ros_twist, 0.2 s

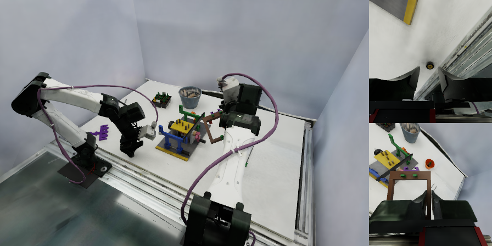R 282 -239 264, 82 40 -41, 55 -75 36, 11. L 131 161 40, 16 -25 -95, -87 -50 -2, 55. Camera -290 -340 692, 68 37 -63, 47 -88 -1

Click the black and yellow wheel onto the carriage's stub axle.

right_twist: {linear: {x: 0.000, y: 0.000, z: 0.000}, angular: {x: 0.00, y: 0.00, z: 0.00}}
right_gripper: {position: 0.000}
left_twist: {linear: {x: -0.008, y: 0.008, z: -0.024}, angular: {x: 0.08, y: 0.06, z: -0.02}}
left_gripper: {position: 0.056}
